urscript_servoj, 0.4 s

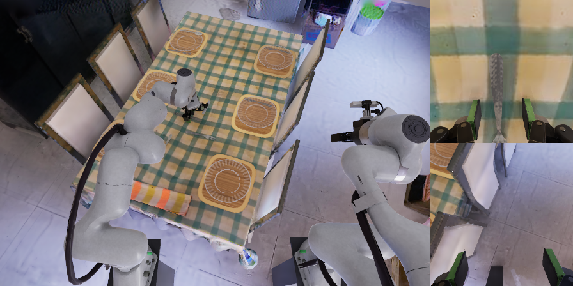R joints -2 -63 -8 -160 -5 125 -7, 350 -440 400, 48 0 -88, 3 -100 2, 88. L joints -7 64 -14 -60 15 121 88, 739 178 10, -2 0 -100, -95 33 2, 52. Camera -150 35 1225, 51 0 -86, -1 -100 -1
servoj([-0.0377, -1.0971, -0.1366, -2.7971, -0.0808, 2.1868, -0.1209]) # right
rq_move(0) # right
servoj([-0.1271, 1.1145, -0.2383, -1.0413, 0.2605, 2.1044, 1.5366]) # left
rq_move(102) # left

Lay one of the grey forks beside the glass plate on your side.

servoj([-0.1330, 1.1543, -0.2341, -1.0094, 0.2646, 2.1287, 1.5403]) # left
